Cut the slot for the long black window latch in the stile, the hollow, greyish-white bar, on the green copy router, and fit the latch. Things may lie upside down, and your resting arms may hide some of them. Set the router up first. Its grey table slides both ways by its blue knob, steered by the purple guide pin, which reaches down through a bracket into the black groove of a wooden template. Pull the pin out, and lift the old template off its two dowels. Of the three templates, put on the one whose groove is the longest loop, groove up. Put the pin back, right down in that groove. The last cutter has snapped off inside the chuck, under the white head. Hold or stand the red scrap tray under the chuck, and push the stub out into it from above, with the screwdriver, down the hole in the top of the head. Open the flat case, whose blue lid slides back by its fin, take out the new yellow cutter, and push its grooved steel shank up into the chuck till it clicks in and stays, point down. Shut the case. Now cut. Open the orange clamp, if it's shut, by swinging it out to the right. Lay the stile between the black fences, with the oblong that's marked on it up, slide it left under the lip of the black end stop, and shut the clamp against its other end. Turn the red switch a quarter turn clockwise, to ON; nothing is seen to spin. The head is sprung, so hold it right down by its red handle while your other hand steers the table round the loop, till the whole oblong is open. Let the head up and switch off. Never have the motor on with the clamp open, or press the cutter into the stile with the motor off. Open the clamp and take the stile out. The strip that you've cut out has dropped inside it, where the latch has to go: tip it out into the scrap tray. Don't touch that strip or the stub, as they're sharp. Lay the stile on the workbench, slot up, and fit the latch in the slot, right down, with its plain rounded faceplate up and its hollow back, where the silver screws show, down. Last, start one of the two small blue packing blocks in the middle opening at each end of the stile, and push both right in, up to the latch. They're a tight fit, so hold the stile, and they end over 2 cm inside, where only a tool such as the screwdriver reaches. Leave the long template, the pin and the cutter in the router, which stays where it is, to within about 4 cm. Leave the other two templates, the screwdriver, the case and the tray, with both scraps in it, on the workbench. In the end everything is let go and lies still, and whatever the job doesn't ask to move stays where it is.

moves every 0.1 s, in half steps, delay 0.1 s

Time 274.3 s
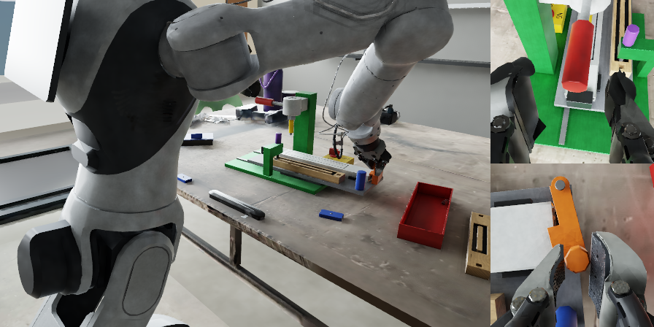C521 R595592482544579544569502428017e564493389 L517550554584532455452503412046e397494556

R482500514500514500500
R484500513
R487500509
R490500508
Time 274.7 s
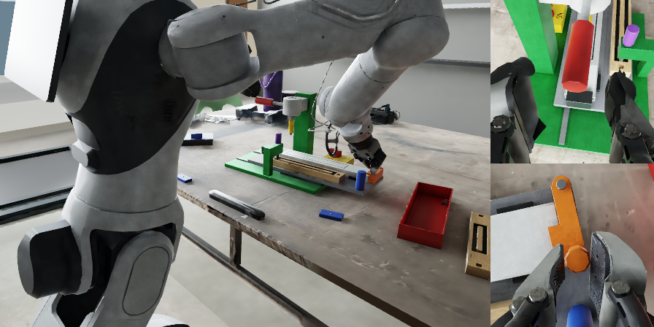C521 R594592483547579540563501423017e564495392 L517550554584532455452503412046e397494556

R490500508
R490500508
R490500508
R490500508
R490500506
R490500506501496502524
R490500506501496502524
R495500503500498500515
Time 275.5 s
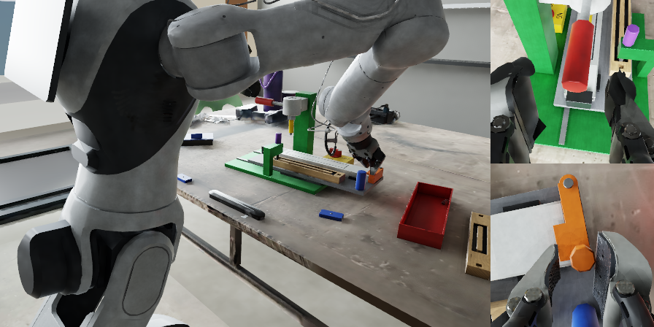C521 R593592484546579541564502424031e564495392 L517550554584532455452503412046e397494556

hold
hold
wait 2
R500454502
R499408504500498500500
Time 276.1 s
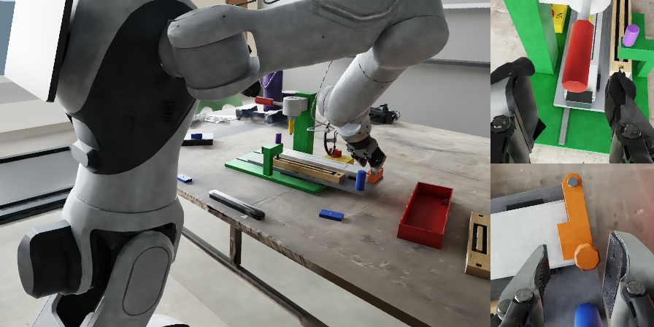C521 R592591484546579541565502424039e564493392 L517550554584532455452503412046e397494556

R494400542500478500509
R484422570498460501509
R482456586494450500505
R483480593492446500500
